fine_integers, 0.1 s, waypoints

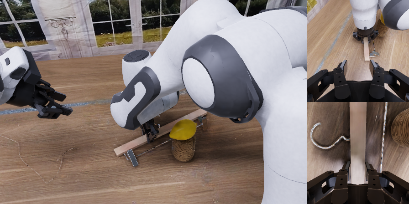R 475 -65 22, -11 -6 -99, -94 -32 12, 26. L 450 160 266, 21 -61 -77, -95 -32 0, 45. Camera -89 13 879, 63 -11 -77, -17 -99 0
47542,-6533,2245,24649,-17558,-765,2588,45009,15990,26568,21371,-15307,7755,4501

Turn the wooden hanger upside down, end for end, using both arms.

47262,-6584,2183,24614,-17699,-786,0,44979,15954,26512,21383,-15303,7807,4500
